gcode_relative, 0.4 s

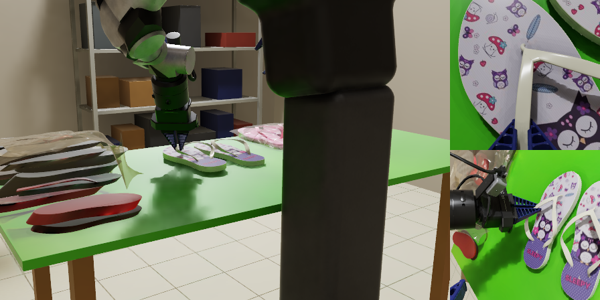R 418 -254 277, 25 78 -58, 37 -63 -68, 103. L 471 -1 45, 37 -34 -87, -67 -74 1, 10. Camera -648 695 347, 77 -59 -23, -61 -79 0

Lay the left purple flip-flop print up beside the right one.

T1 G91 G1 X-0.6 Y0.3 Z0.4 A0.0 B0.0 C0.0 S102.9
T2 G91 G1 X0.0 Y0.0 Z0.0 A0.0 B0.0 C0.0 S49.2
